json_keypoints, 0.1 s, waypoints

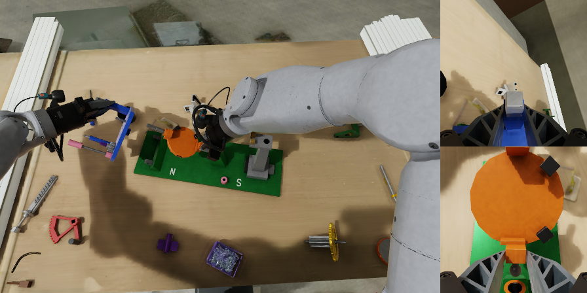R 439 45 109, 11 49 -86, 98 -21 0, 18. L 552 289 155, 55 -75 -35, -11 -49 87, 16. Camera 101 15 757, 46 -2 -89, -5 -100 0
{"right": {"points": [426.5, -13.8, 213.0, 420.8, 49.3, 109.3, 457.9, 41.3, 109.4]}, "left": {"points": [485.2, 379.1, 197.3, 549.7, 279.9, 170.4, 553.7, 297.4, 139.3]}}

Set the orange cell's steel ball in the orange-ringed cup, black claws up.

{"right": {"points": [423.8, -18.7, 210.9, 427.5, 42.3, 107.1, 447.0, 38.0, 107.2]}, "left": {"points": [485.2, 378.9, 196.9, 550.6, 283.6, 163.4, 552.8, 293.3, 146.0]}}
